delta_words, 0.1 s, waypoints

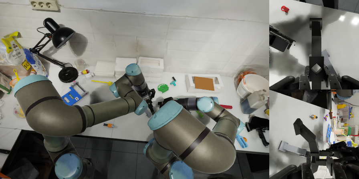R 181 883 477, -87 44 20, -43 -90 10, 34. L 107 911 517, 34 94 -9, -91 30 -29, 31. Camera 1053, 1 83 56, 100 -2 0

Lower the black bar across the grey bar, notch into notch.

R left 1 near 1 tipaway 0 close 1 L left 12 down 14 away 10 tipaway 5 cw 12 tipleft 4 close 30
